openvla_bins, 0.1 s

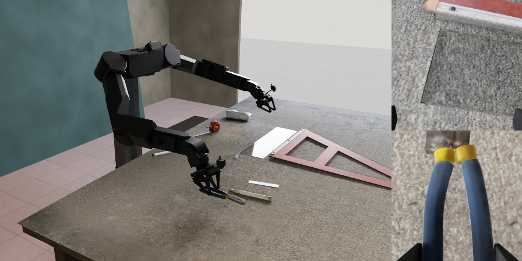R 65 225 1492, 38 92 0, -63 26 -73, 49. L 444 -122 2295, 61 78 -16, -46 18 -87, 86. Camera 791, 0 -94 -34

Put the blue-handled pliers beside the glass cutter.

134 133 130 127 123 126 14 128 128 128 128 128 128 218
